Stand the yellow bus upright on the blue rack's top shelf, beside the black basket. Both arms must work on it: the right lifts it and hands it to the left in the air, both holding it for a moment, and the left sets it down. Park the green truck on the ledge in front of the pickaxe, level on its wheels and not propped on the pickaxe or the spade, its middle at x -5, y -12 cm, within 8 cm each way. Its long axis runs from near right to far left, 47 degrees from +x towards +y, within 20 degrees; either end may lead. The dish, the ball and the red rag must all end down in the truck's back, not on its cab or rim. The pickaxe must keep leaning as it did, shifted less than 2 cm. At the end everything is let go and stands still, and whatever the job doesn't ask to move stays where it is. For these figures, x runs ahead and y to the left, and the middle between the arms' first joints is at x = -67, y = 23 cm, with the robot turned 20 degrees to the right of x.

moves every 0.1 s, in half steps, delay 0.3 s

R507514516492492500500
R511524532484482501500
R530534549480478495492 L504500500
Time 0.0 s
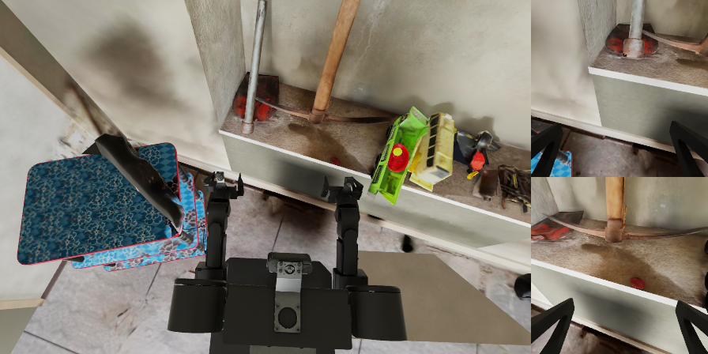C568 R568749347501535594600501498099e578762231 L460751353508537593600497493099e441763237

R539538556478478493492
R537546558476476491492
R533548559474474491500
R535550556474476491495
R533550557474476491500
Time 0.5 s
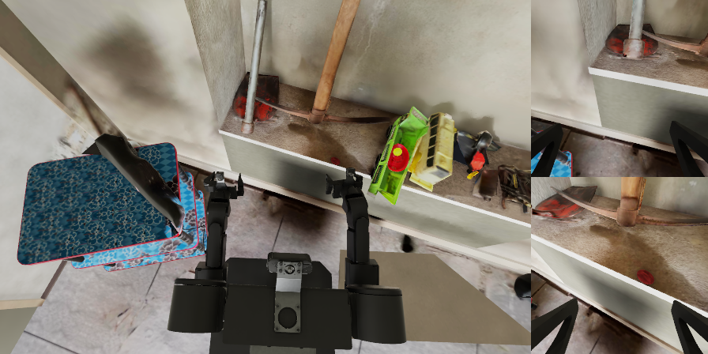C568 R571756355485549586599502517090e589758241 L460751353508537593600497493099e441763237

R531554555473474489494
R534550552475478489495
R528534535482488493500
R523530529486490493495
R513530525488486493495
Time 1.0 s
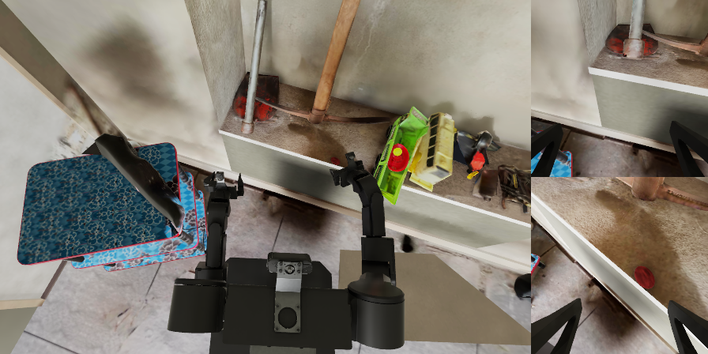C568 R575766366471566569592500539083e602750257 L460751353508537593600497493099e441763237

R519524531488488493500
R523516527490492494500
R517512515494496496500
R513512511494496498500
R511510512494494496500
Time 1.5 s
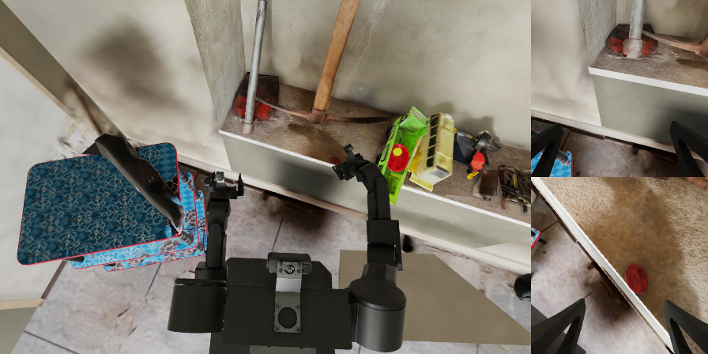C568 R579774374467577555586500551076e606741270 L460751353508537593600497493099e441763237

R515506517496496496500
R515502517496496496500
R517510513494496494500
R517510513496496494500
R512504509
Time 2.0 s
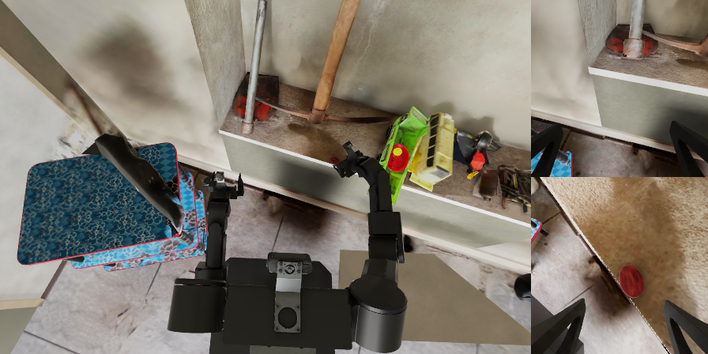C568 R580776376466580550583501555076e607737276 L460751353508537593600497493099e441763237

R512500505
R510498504
R508498504
R508496504
R508496504
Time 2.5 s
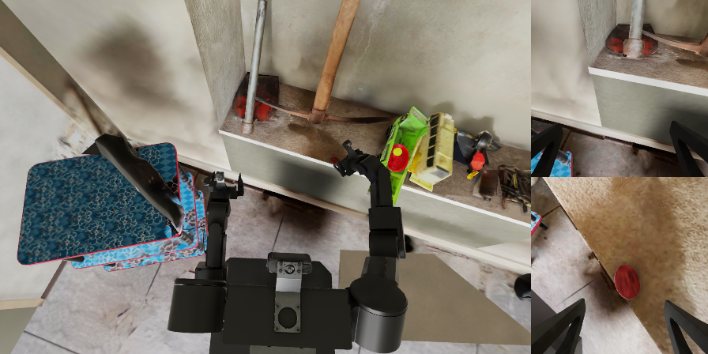C568 R581778378466581547582501557076e607735279 L460751353508537593600497493099e441763237

R508496504
R504498504
hold
hold
hold
R492518510
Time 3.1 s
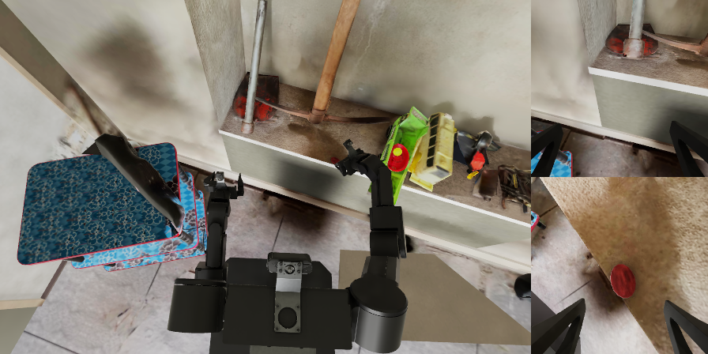C568 R582778378467582547582500557076e608734279 L460751353508537593600497493099e441763237

R485536519
R479544519
R467546518494498502500
R463538516496496502500
R469530515
R476524509
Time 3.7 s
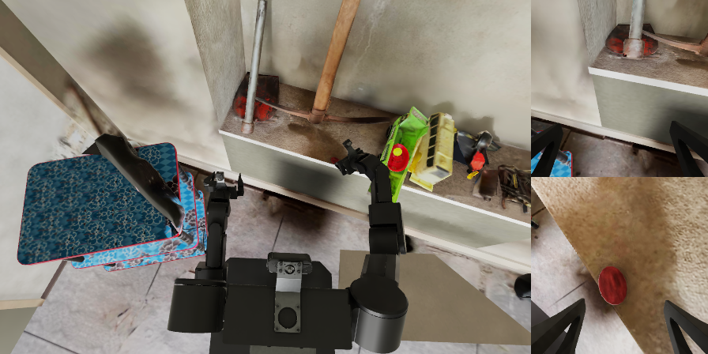C568 R583783382469582548582498557076e607733283 L460751353508537593600497493099e441763237

R478520505
R478510503498498502495
R478504503498498504495
R478500503500498504490
R480500503500498502490
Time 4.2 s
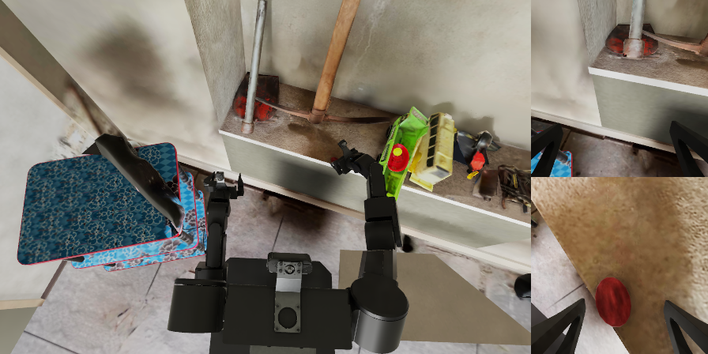C568 R581789384468582547582499557075e604731288 L460751353508537593600497493099e441763237

R478502503500498502490
R478500503500498502490
R482500501500498502490
R492500502500500502490
R498498502500500500490
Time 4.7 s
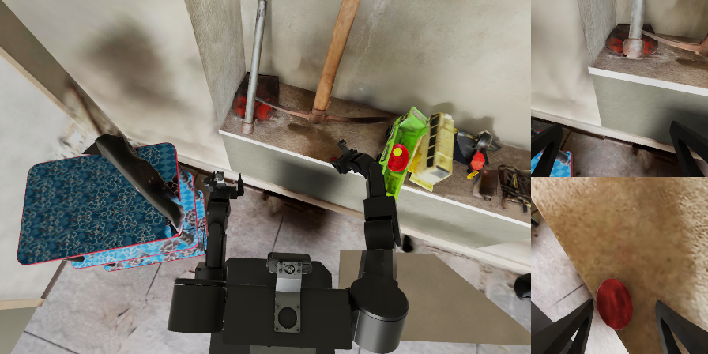C568 R580789384468583546582499558060e603730288 L460751353508537593600497493099e441763237

R500500500500500500490
R498500500500500500490
R498500500500500500490
R498500500500500500490
R498500500500500500490
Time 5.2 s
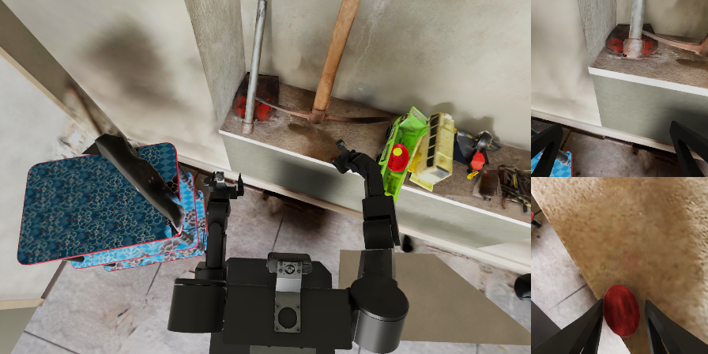C568 R578789384467582546581500558038e603731289 L460751353508537593600497493099e441763237

R498500500500500500490
R498500500500500500490
R500500500500500500495
R500500500500500500495
R504476498500502502495
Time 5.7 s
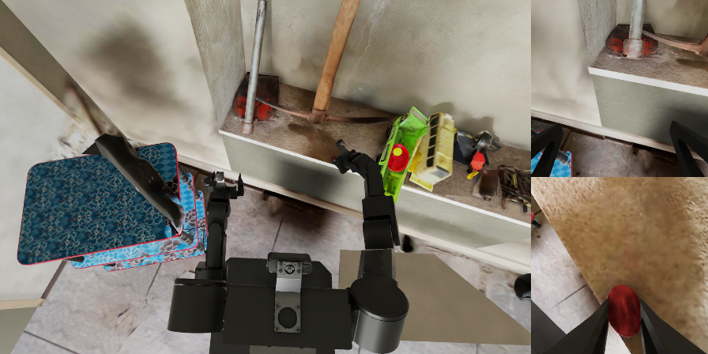C568 R578789384467582546581500558028e602731289 L460751353508537593600497493099e441763237

R510454496502506502505
R532424489506514506500
R551416472506520506500
R582412464508528504500
R588408462508532504500
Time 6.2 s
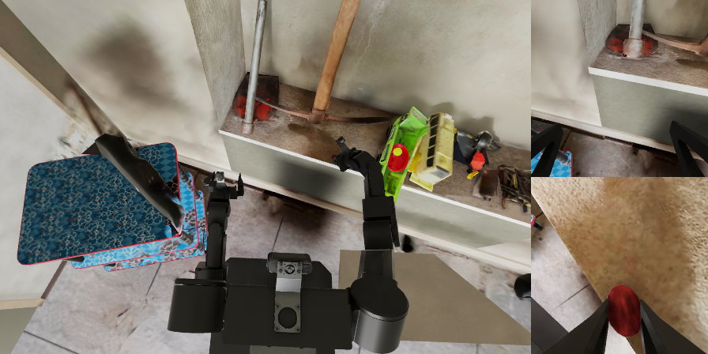C568 R577783385467582546583502556028e603732287 L460751353508537593600497493099e441763237

R584410462510532506500
R580414460512532505500
R580434458508532504500
R572446461508528504500
R566460463506526502500
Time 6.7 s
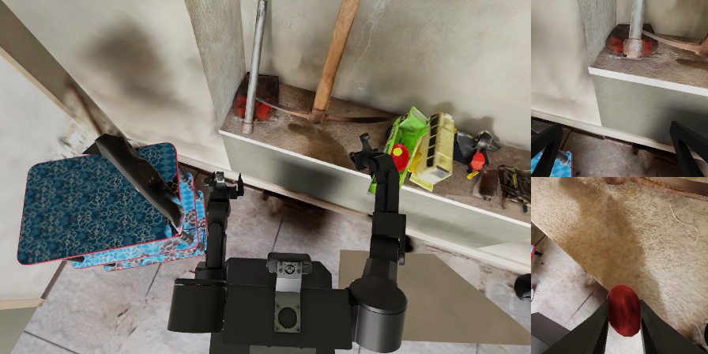C568 R593764377475579556595507532028e608738273 L460751353508537593600497493099e441763237

R568468463506528502500
R572476461506530502500
R574482459504530502500
R572490455500530500500e520502455
R570494451496532500500e520500457
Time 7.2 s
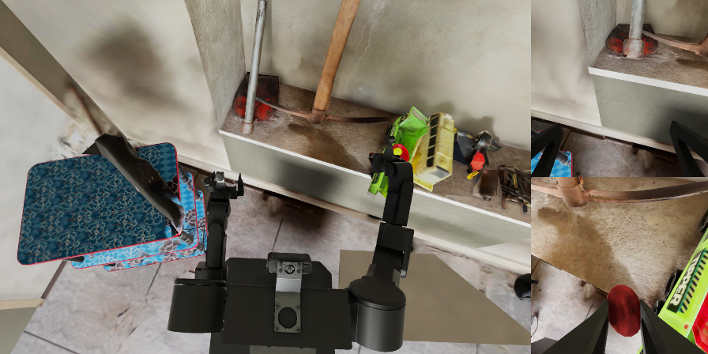C568 R608753370486575565599512507028e610742264 L460751353508537593600497493099e441763237

R562500445490530500500
R548504450488528501500
R530502465492518500500
R519504469492514502500e517492479
R519510467490514502500e523490479
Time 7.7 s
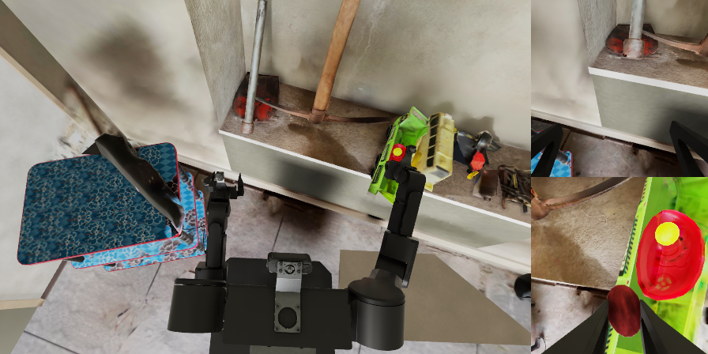C568 R622753360501577563596516478028e611744257 L460751353508537593600497493099e441763237

R514512465488508501500
R517508471490510500500
R515500481494506498500
R513502481494504498500e529480485
R513504479492506500500e535476482
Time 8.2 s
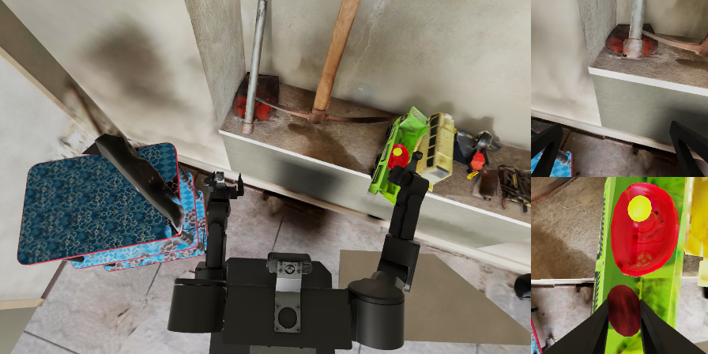C568 R626755354505583556592519464028e613743254 L460751353508537593600497493099e441763237

R517504475490504496500
R511506477492504498500
R505506482494504500500
R507504486e525480485
R508502490e525480487
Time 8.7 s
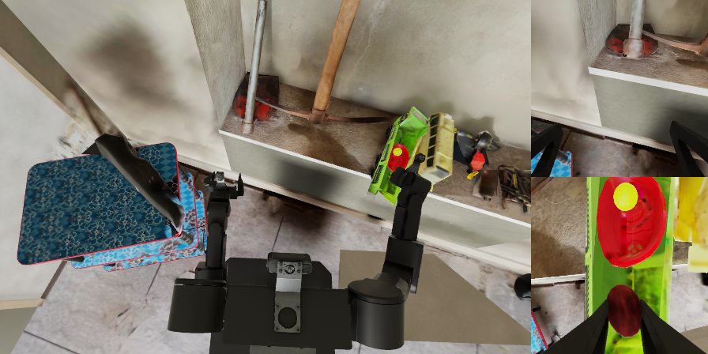C568 R627756351506586551589519458028e616741253 L460751353508537593600497493099e441763237

R513498487498498492500
R512498489
R510498492
R512500491
R512498493
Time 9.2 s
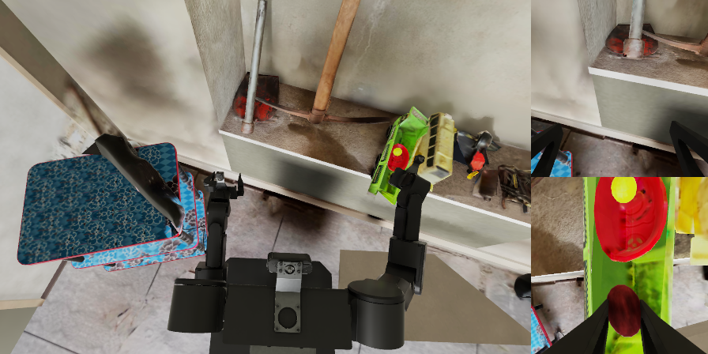C568 R626757350505587549588520457028e618739252 L460751353508537593600497493099e441763237

R508498496
hold
hold
hold
hold
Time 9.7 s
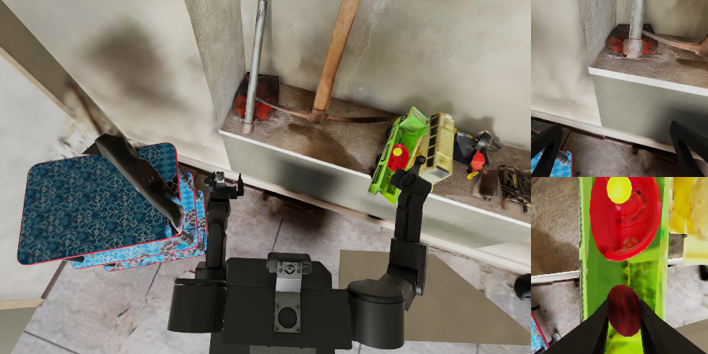C568 R627757349506587549588518457028e619739251 L460751353508537593600497493099e441763237

R502520506500500500490
R502542510
R500560510
R496572508492502502490e498500504
R486564509492500504490e498500506
R488552505492498504490
R500528502496502504514
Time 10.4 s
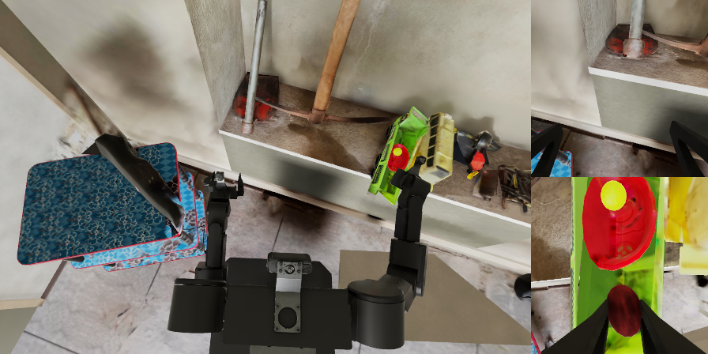C568 R630760351509585552589516457028e619739251 L460751353508537593600497493099e441763237

R496518500496502504513
R496512502498502504510
R494510502
R494510502
R494510502
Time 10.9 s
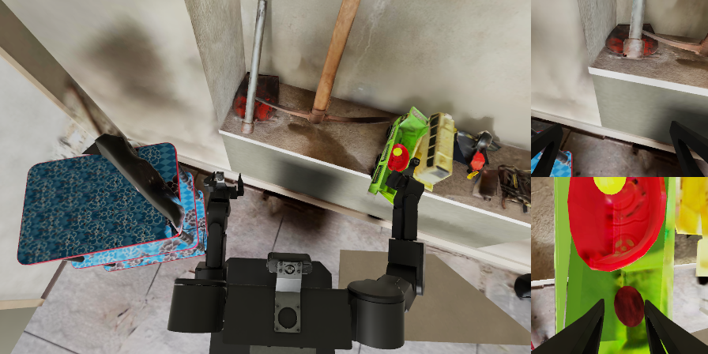C568 R629767352509587549589515457038e619739251 L460751353508537593600497493099e441763237

R490486490
R487460481502500506500
R473430483514498509500
R469416485523500515500e515494469
R468440503527500517500e505500478
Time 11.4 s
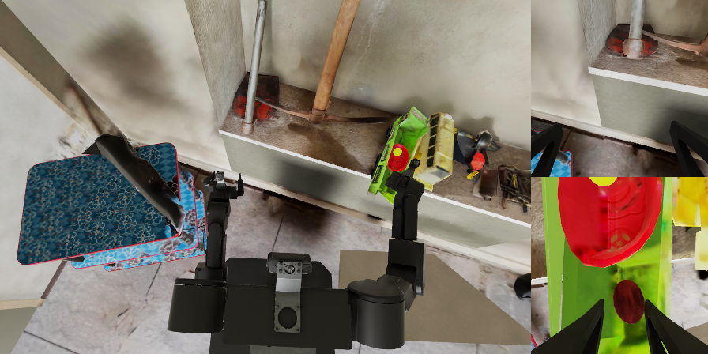C568 R629767350508588547588516455039e619739251 L460751353508537593600497493099e441763237

R475466515527502513500
R471500529521504519500
R460522542517502519500
R468536546511500516500
R484536545507502512500
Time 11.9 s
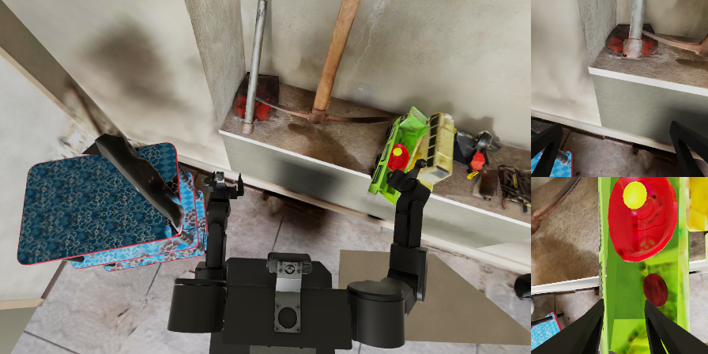C568 R623755351497578563583536458039e619740248 L460751353508537593600497493099e441763237

R495518532504502506500
R493516526
R491518526
R491514524
R491510520
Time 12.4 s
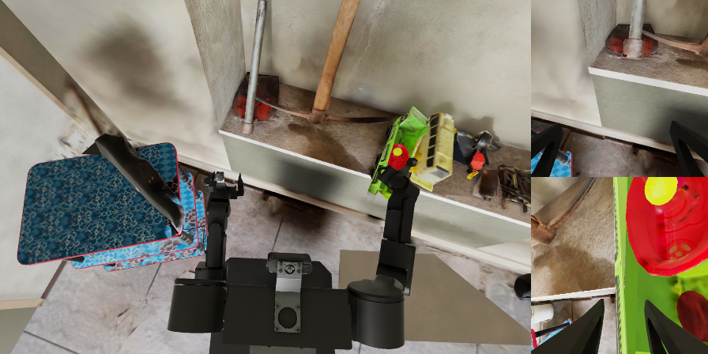C568 R618763359492573568579546461039e612745251 L460751353508537593600497493099e441763237

R493508520
R493504516
R492500510500500502461
R494496508502500502461
R494494508502500500475
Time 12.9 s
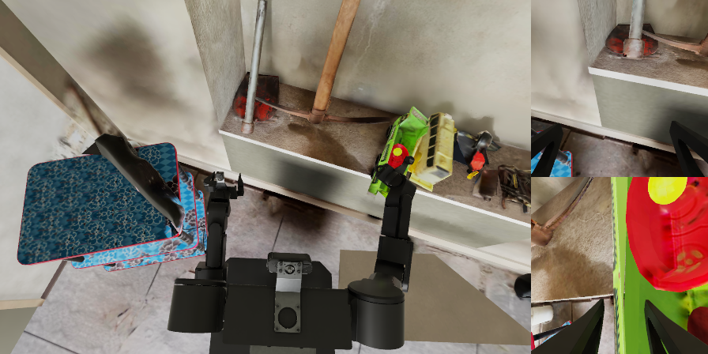C568 R617766362491572568579547461039e611745254 L460751353508537593600497493099e441763237

R498496506500500500488
R496496506500500500488
R498496504502500500488
R498490502504500500490
R496486502506502500490
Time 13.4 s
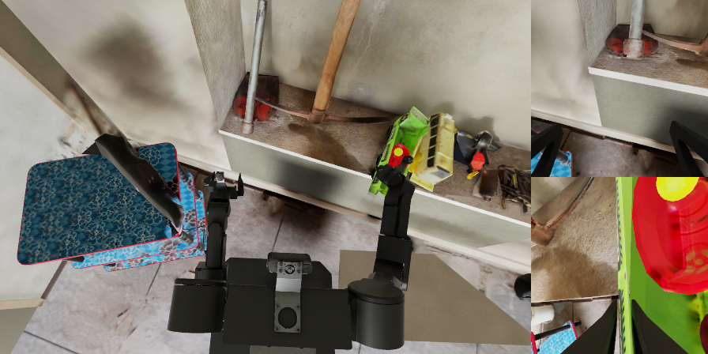C568 R616766363491572568579547461013e610745255 L460751353508537593600497493099e441763237

R488480501508502498490
R484474497510502498490
R488472499510500496490
R498474498508500496490
R502476502506500496490
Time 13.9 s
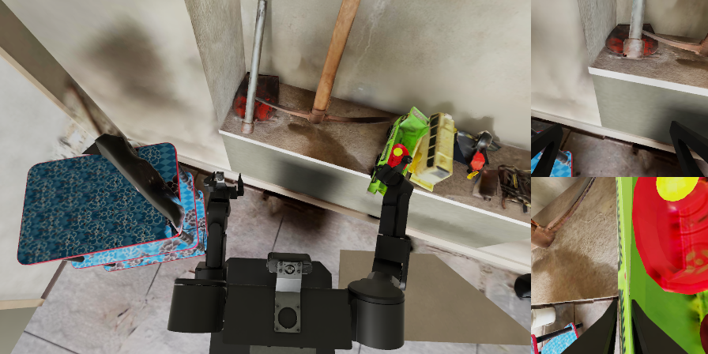C568 R615766364491572569578548460013e609746255 L460751353508537593600497493099e441763237

R502476502506500496490
R502476502506498498490
R500476502508498498490
R502480502506500498490
R502486500
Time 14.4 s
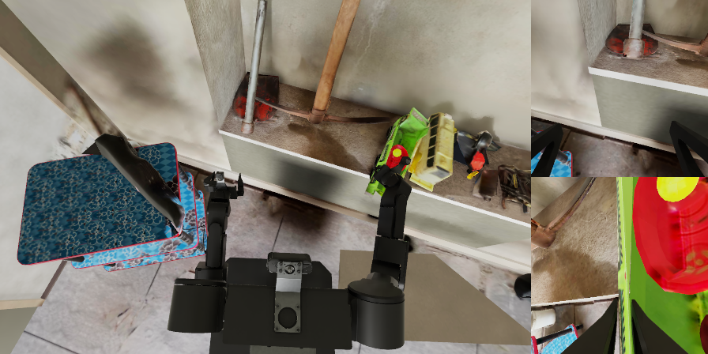C568 R614766363492571570578548459013e608747254 L460751353508537593600497493099e441763237

R500492500
R500496500
hold
hold
hold
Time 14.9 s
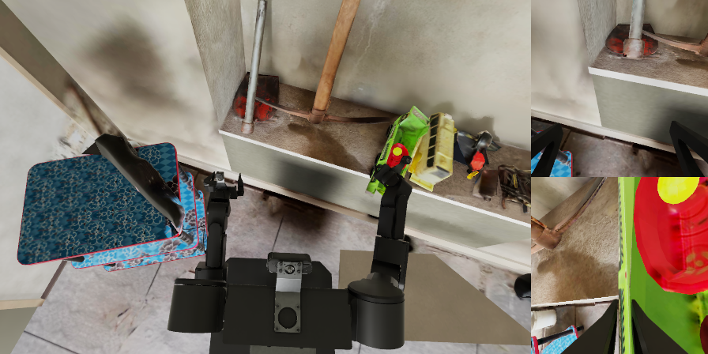C568 R614764363492570571578548461013e608747254 L460751353508537593600497493099e441763237

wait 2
R493496486500498500490
R485496471500496500490
R476492463500494498490
R474492459498492496490
R468486457500488494490
R466478456504484490490
R462480454501478486490
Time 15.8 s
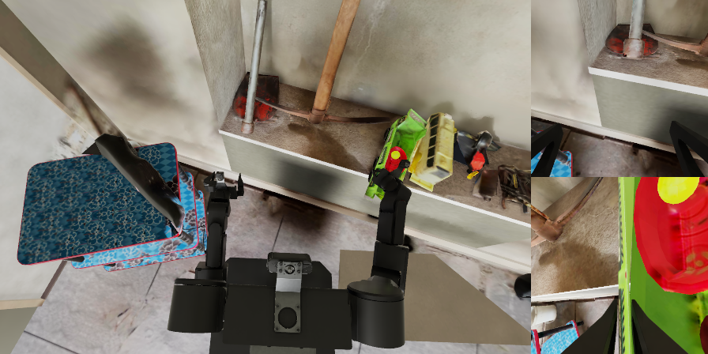C568 R610764358490570570579548463013e608748249 L460751353508537593600497493099e441763237

R458482454501474484490
R448486462501468484490
R439492469501464486490
R441498481499462486490
R445504486499462488490
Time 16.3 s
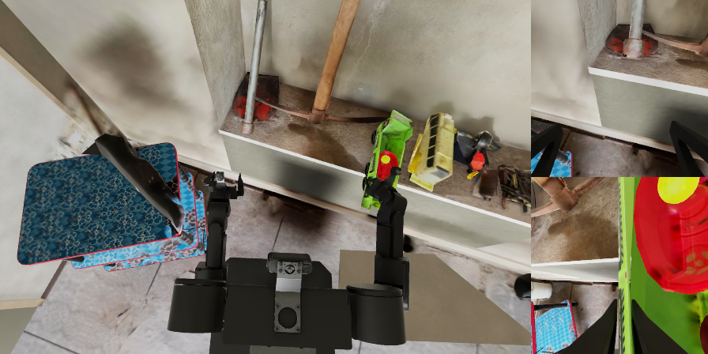C568 R600760347483571569588542478013e610748240 L460751353508537593600497493099e441763237

R456504494499462488490
R462506498499464488490
R470506505499464486490
R477504513501466488490
R483504521501466488490
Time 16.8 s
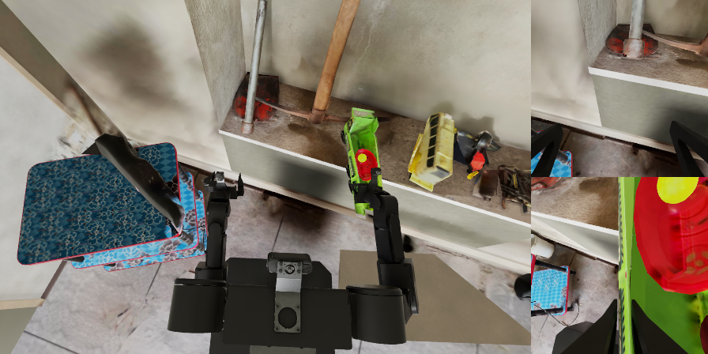C568 R584760342468572561594532511013e615744238 L460751353508537593600497493099e441763237

R485504523502468490490
R489500531502468490490
R492498534502468490490
R498494542502468492490
R500492548504468494490
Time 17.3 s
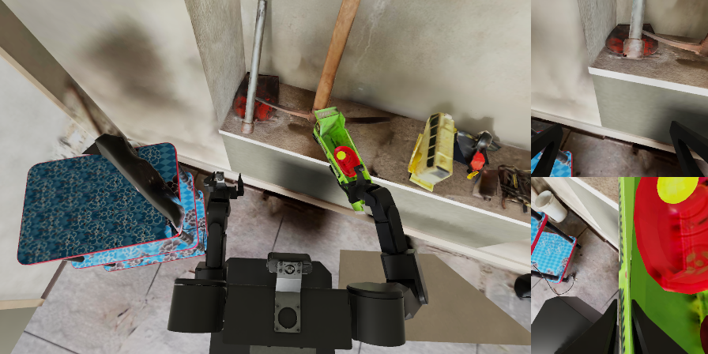C568 R574761343455574550587522544013e620739246 L460751353508537593600497493099e441763237

R505494556502468494490
R507496564500470496490
R509502576498472494490
R506506582496472496490
R499508558494486502490
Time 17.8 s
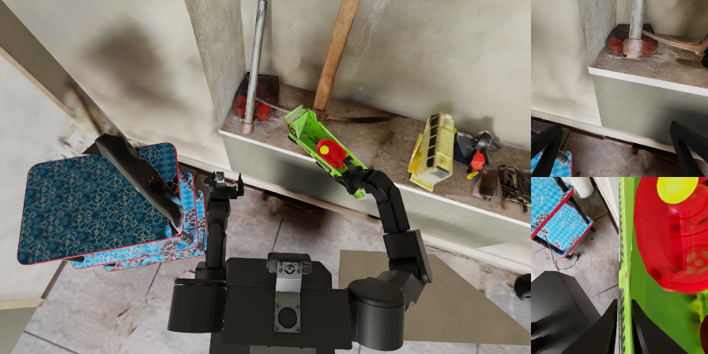C568 R569758351445575536566514574013e622732262 L460751353508537593600497493099e441763237

R496510552492494502490
R502516544492488500490
R501512556492490500490
R498500546496496502490
R500502536496498500490
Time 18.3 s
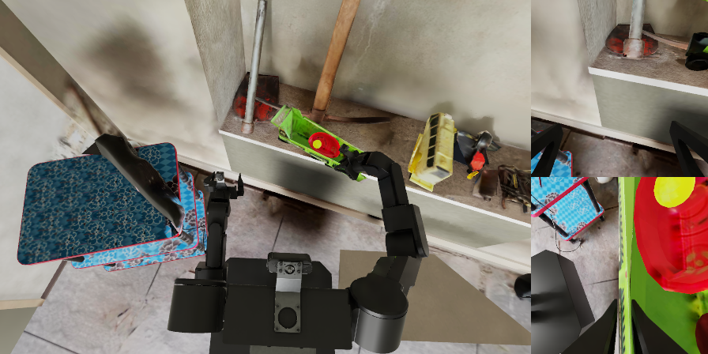C568 R569758362441577524549511586013e619724279 L460751353508537593600497493099e441763237

R503508528496496500490
R499506532496498500490
R497500530496498502490
R495496528
R497498528496500502490
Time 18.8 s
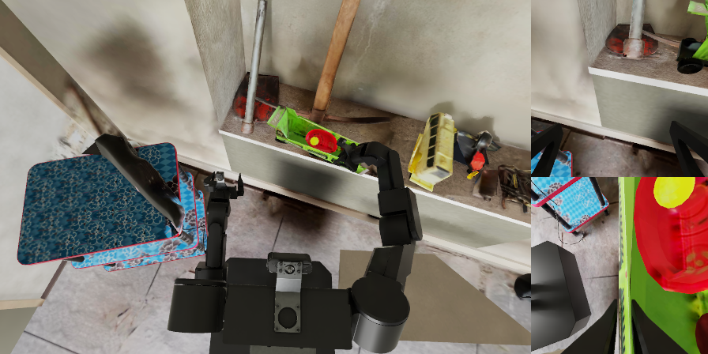C568 R569762370441579516541513590013e613718291 L460751353508537593600497493099e441763237

R497500524496498500490
R497498522
R495494516
R496494510e499482512
R496494510e498484510
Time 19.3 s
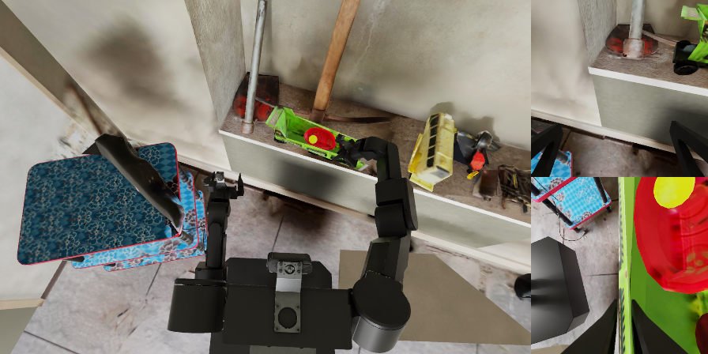C568 R569763374441580512537514592013e609714298 L460751353508537593600497493099e441763237

R504490508
R507488512
R504490510
R502494506
hold
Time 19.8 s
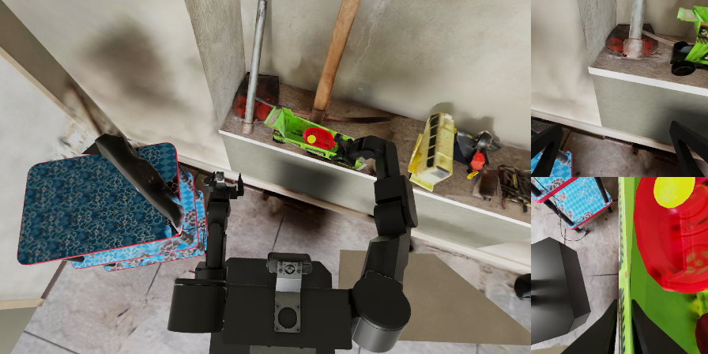C568 R568763374441580511537515592013e608712300 L460751353508537593600497493099e441763237

hold
hold
hold
hold
hold
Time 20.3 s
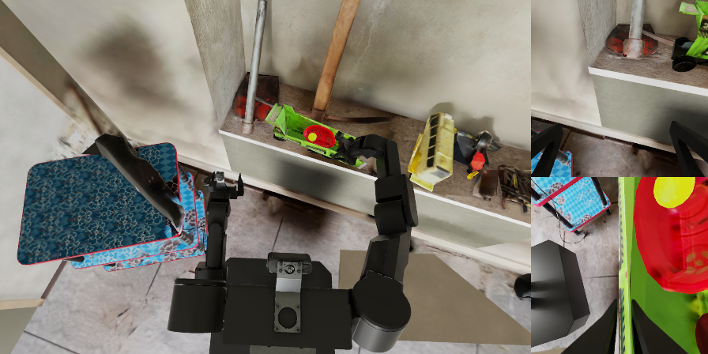C568 R568762375440579512538515591013e608711300 L460751353508537593600497493099e441763237

R498510504502498500490
R498520506
R498522508
R492522506500502502490
R486516505
R488514503
R490516500e495486512
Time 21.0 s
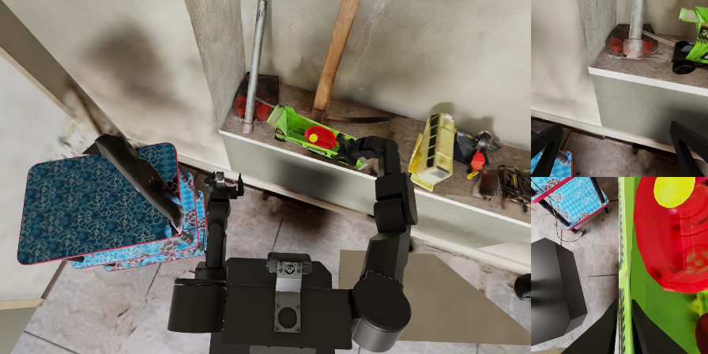C568 R570766376441579513539514591013e607710301 L460751353508537593600497493099e441763237

R492514500e495484512
R500504508506496494514
R511500516508498490500
R511494520509498488505
R511506512507496486495
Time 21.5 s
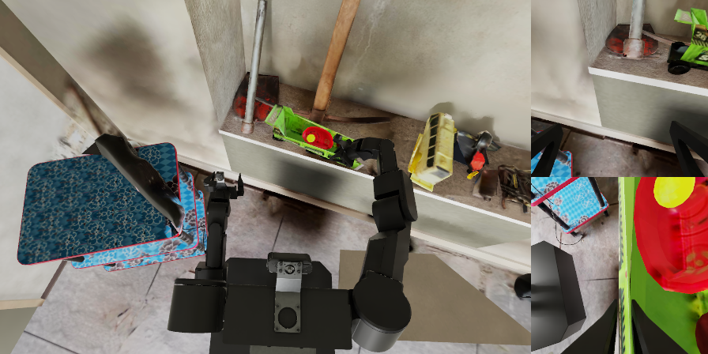C568 R568768377439578514538513592013e606708303 L460751353508537593600497493099e441763237

R508512510507494486500
R511510514507496484500
R508508508503498488509
R502508504504496492514
R502508506504496490500
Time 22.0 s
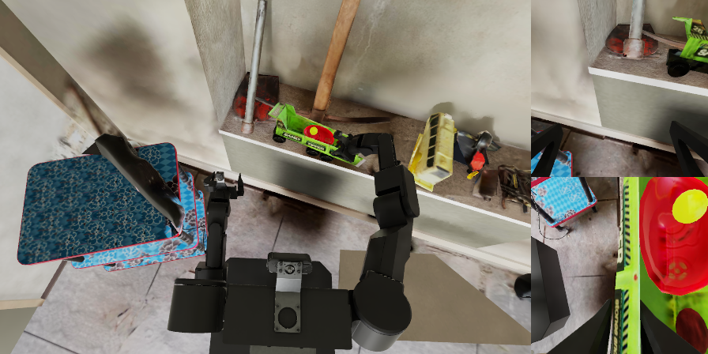C568 R570765383445581521538501593024e605704305 L460751353508537593600497493099e441763237

R502508508503496488496
R500514506504496490495
R500518504502496490500
R498520500500496490500
R496520496498498492513
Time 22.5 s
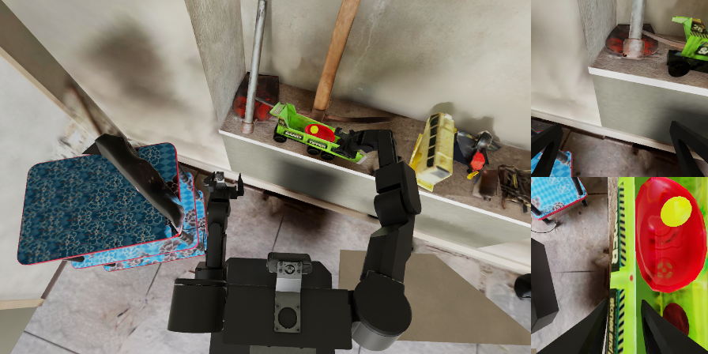C568 R572763387449582526537494593029e605701307 L460751353508537593600497493099e441763237

R500526490496498494513
R501526488496498496508
R503528488496500494500
R503526488496500494500
R497520488e498500500
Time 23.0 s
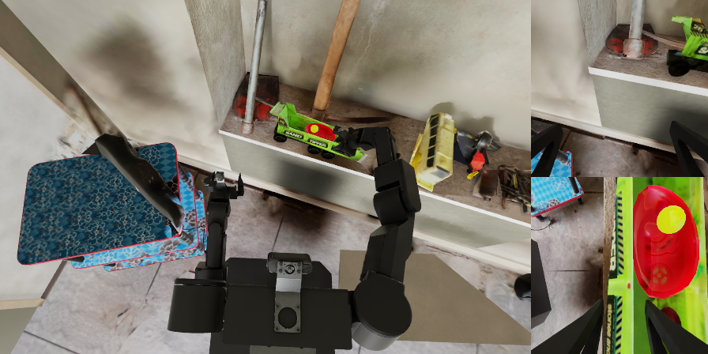C568 R571762389450582528535490593040e604699308 L460751353508537593600497493099e441763237

R497520488e498500502
R508516490
R506506496
R502504498
hold
